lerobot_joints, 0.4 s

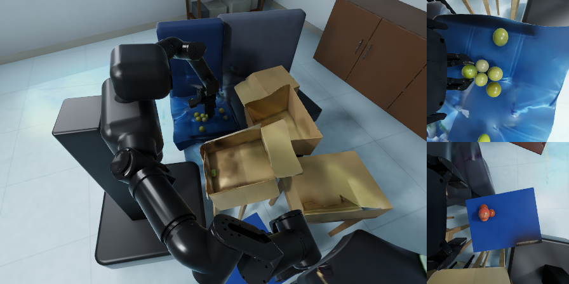R joints 61 -115 -26 -87 59 -56 10, 352 -483 215, 0 0 -100, -3 100 0, 105. L joints 94 140 17 -67 -36 -25 -2, 369 443 25, 0 0 -100, -13 99 0, 36. Camera 110 -566 1126, 17 57 -80, 96 -28 0
{"right_j1.pos": 61.0, "right_j2.pos": -114.7, "right_j3.pos": -26.4, "right_j4.pos": -86.7, "right_j5.pos": 59.2, "right_j6.pos": -55.6, "right_j7.pos": 10.4, "right_grip.pos": 100, "left_j1.pos": 94.1, "left_j2.pos": 140.1, "left_j3.pos": 17.1, "left_j4.pos": -67.1, "left_j5.pos": -35.6, "left_j6.pos": -25.0, "left_j7.pos": -1.7, "left_grip.pos": 34}

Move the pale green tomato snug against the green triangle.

{"right_j1.pos": 61.0, "right_j2.pos": -114.7, "right_j3.pos": -26.4, "right_j4.pos": -86.7, "right_j5.pos": 59.2, "right_j6.pos": -55.6, "right_j7.pos": 10.4, "right_grip.pos": 100, "left_j1.pos": 93.8, "left_j2.pos": 140.0, "left_j3.pos": 17.1, "left_j4.pos": -67.2, "left_j5.pos": -35.2, "left_j6.pos": -25.3, "left_j7.pos": -1.9, "left_grip.pos": 46}
